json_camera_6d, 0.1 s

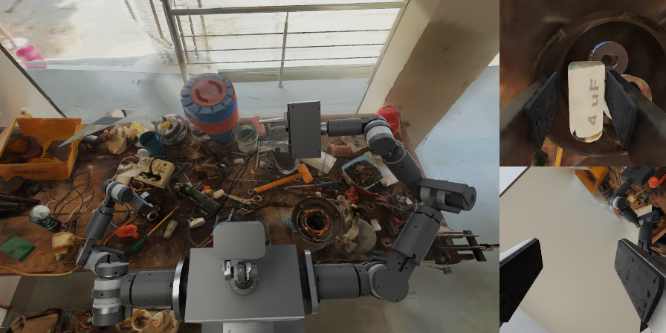R 43 -100 770, -98 3 21, 10 95 29, 55. L -504 196 1292, 14 39 91, 78 52 -34, 35. Camera 1226, -3 -53 -85
{"right": {"position": [0.043, -0.100, 0.770], "rotation": [0.191, -0.305, 0.933, 0.096, 0.952, 0.292], "gripper": 0.055}, "left": {"position": [-0.504, 0.196, 1.292], "rotation": [0.608, -0.760, 0.231, 0.782, 0.521, -0.342], "gripper": 0.035}}

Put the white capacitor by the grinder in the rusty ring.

{"right": {"position": [0.043, -0.100, 0.770], "rotation": [0.192, -0.304, 0.933, 0.096, 0.952, 0.291], "gripper": 0.056}, "left": {"position": [-0.504, 0.193, 1.288], "rotation": [0.608, -0.760, 0.231, 0.782, 0.521, -0.343], "gripper": 0.033}}
